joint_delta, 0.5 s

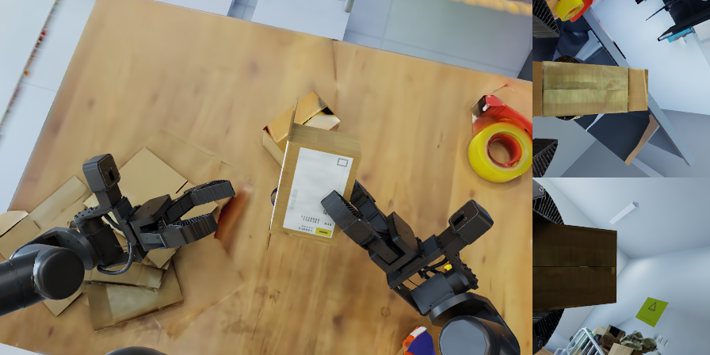R joints -5 -46 49 -96 -89 -8 53, 355 -45 269, 38 86 35, 64 2 -76, 83. L joints 5 50 -48 -94 88 -15 -60, 301 90 228, 41 -85 33, -64 -1 76, 105. Camera 163 -2 906, 27 7 -96, 26 -97 0

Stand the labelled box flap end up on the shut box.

R508503485500504505503485 L500500500500500500500499
